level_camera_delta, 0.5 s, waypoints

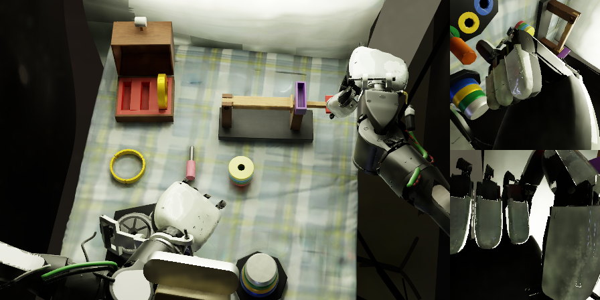R 195 906 532, -63 67 39, -52 0 -85, 0, tips 43 84 63, 45 58 67, 27 75 4, 41 71 -10, 53 70 -27. L -69 956 291, 7 100 -3, 46 0 89, 39, tips 18 -104 83, 18 -38 84, 19 -74 17, 37 -73 8, 51 -74 -6. Camera 1016, 0 90 43, 100 0 0

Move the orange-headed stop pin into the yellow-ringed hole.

R500500500500500500500t500500500i500500500 L499500501500500500461t502512497i501489497
